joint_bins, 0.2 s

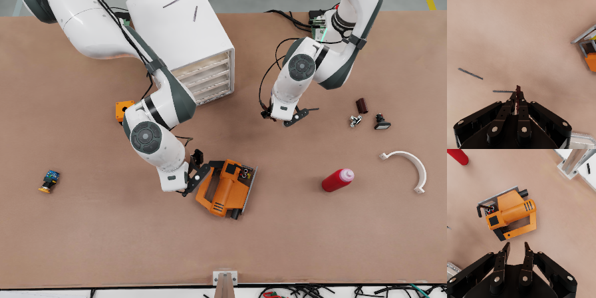R joints 29 48 3 -69 8 122 -23, 646 -87 143, -2 19 -98, 76 -63 -14, 38. L joints -33 16 -5 -130 -7 142 -64, 401 199 89, -10 -5 -99, 53 -85 -1, 11. Camera 868 15 1010, -34 -1 -94, 1 100 -1

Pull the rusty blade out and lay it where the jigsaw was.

131 123 129 139 129 82 151 109 123 108 117 101 131 133 151 0
